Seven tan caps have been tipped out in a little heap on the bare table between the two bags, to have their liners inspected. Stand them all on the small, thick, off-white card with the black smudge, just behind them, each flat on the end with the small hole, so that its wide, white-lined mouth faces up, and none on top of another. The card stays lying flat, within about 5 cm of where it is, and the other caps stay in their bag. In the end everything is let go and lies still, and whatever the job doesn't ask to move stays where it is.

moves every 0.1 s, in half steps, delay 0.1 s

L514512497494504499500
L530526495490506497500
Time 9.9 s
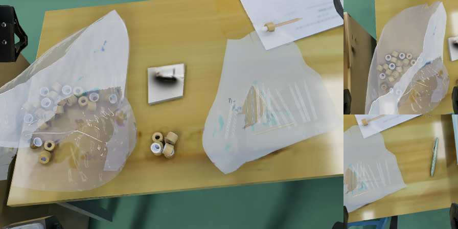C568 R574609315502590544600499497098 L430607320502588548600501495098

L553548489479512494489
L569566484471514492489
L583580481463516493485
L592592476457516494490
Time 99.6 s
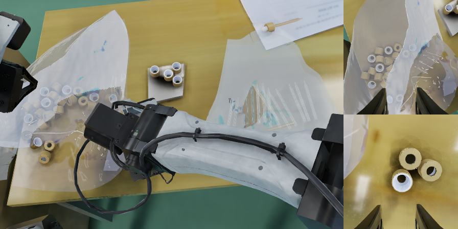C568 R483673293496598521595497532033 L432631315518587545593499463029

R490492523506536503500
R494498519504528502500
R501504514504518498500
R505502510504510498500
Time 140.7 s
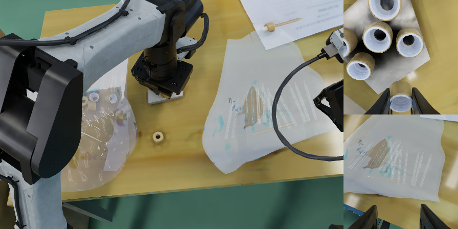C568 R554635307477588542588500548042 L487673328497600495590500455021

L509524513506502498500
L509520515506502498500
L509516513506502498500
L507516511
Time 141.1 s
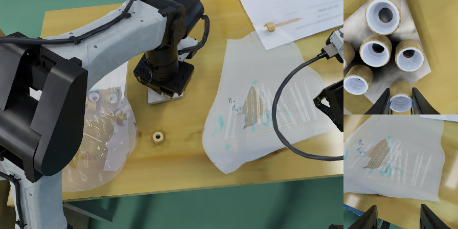C568 R554635307477588542588500548042 L488675330499600497590500455021

L505516510
L502516506
L502512504
L502508502
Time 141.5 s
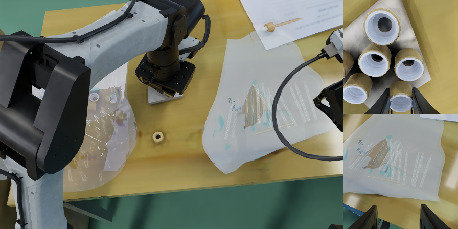C568 R554635307477588542588500548042 L488677331499600498590500455021

L502508502
L500508502
L500508502
L500508502
L500508502
L500508500
L500508500
L500506498
L500506496
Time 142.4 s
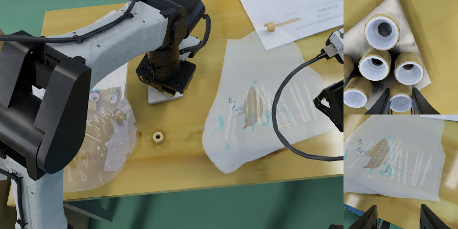C568 R554635306477588542588500548042 L489677332500600499589500455021

L498506496
L500506496
L498506496
L498506496
L498506496
L498506496
L498506496
L500504496
L500504498
hold
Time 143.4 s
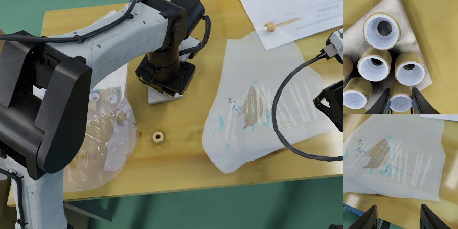C568 R554635306477588542588500548042 L489677331499600499589500455021

hold
L500500498500500500514
L500500498500500500509
L500500498500500500505
hold
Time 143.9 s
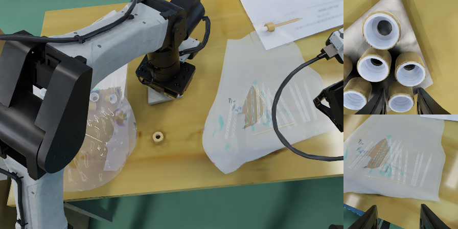C568 R554635306477588542588500548042 L488678331499600499589500455031

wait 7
L500486500
L502472500
L502454500
L502434504
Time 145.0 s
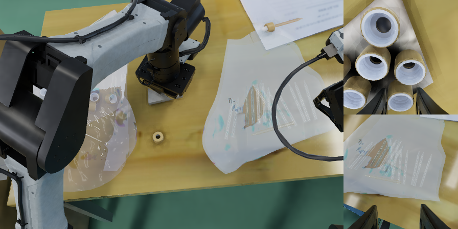C568 R554635306477588542588500548042 L488677331499600498589500455030

L499432492507508491500
L494438474513518483500
L483452445520532472504
L484466435525544462500
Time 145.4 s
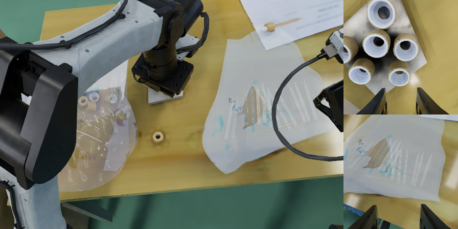C568 R554635306477588542588500548042 L487671327501600500587500451030

L490476435536556455507
L499478442544562450500
L504480453550562450505
L509480463554560451500
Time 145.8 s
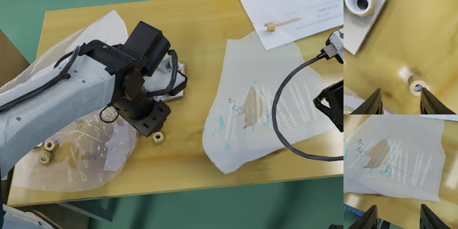C568 R554635306477588542588500548042 L480671310518598508571493430038

L519484482549550460500
L524490494541540468500
L529488516530526475500
L526490522521516482500
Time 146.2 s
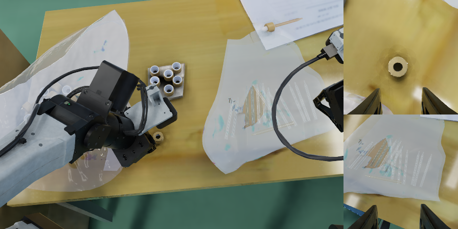C568 R554635306477588542588500548042 L479673302535592518552497415040

L522484526515510485500
L518484523511506487500
L513486515507502489500
L511490511505502492500
